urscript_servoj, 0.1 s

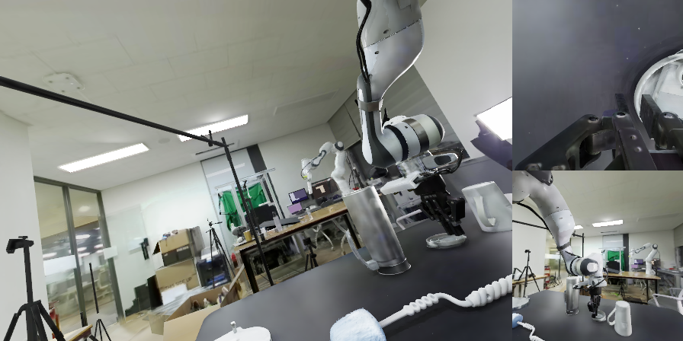R joints 10 45 -15 -105 20 145 70, 624 -55 46, -3 0 -100, 100 3 -3, 19. Camera 21 411 263, 98 -3 21, 5 -94 -34
servoj([0.1784, 0.7851, -0.2642, -1.8344, 0.3424, 2.5347, 1.2303])
rq_move(199)

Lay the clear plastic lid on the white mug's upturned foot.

servoj([0.1569, 0.8338, -0.2418, -1.8037, 0.3638, 2.5799, 1.2210])
